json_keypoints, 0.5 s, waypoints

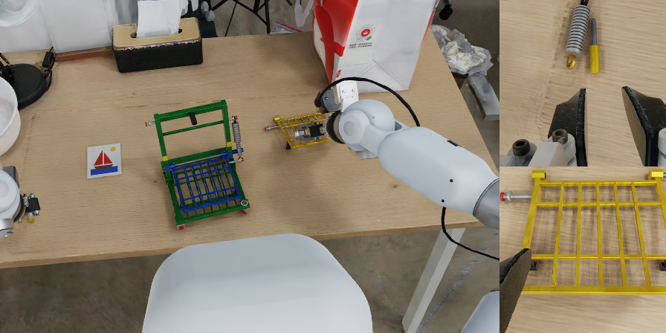R 732 -244 68, 67 11 -74, 14 -99 -2, 81. L 574 393 70, 49 12 -86, 23 -97 0, 22. Camera -122 22 1037, 62 -8 -78, -13 -99 0
{"right": {"points": [652.4, -256.6, 156.3, 725.5, -193.8, 68.7, 739.4, -294.0, 66.9]}, "left": {"points": [515.7, 378.9, 173.4, 579.1, 372.2, 69.6, 569.5, 413.2, 69.7]}}

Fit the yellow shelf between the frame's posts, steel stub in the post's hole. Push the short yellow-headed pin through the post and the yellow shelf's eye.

{"right": {"points": [697.6, -252.0, 108.7, 770.5, -188.6, 21.1, 785.5, -289.5, 20.0]}, "left": {"points": [543.0, 391.0, 117.3, 605.6, 382.6, 13.2, 597.4, 423.5, 13.3]}}
